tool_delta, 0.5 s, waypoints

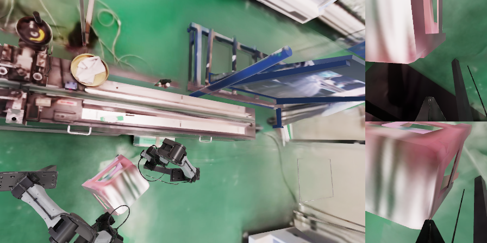R 410 1299 -77, -27 92 -28, 59 38 71, 0. L 139 1209 -350, 5 98 17, -79 14 -59, 0. Camera 1100, 47 87 17, 88 -47 0

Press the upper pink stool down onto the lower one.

R466526565500486520500 L506496488501505499500
